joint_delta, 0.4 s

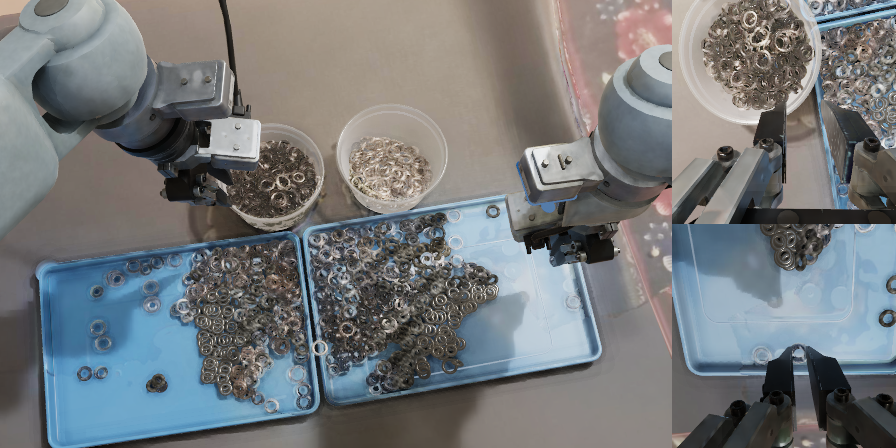R joints -3 34 -52 94 -3 -34 -68, 428 -258 66, -1 7 -100, 100 5 0, 10. L joints -2 -56 47 -77 -1 29 69, 530 72 110, 3 -27 -96, -98 16 -7, 23. Camera 100 19 1023, 38 -5 -92, -14 -99 0

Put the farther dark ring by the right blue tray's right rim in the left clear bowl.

R535614529449528499483496 L522683479346477473510501
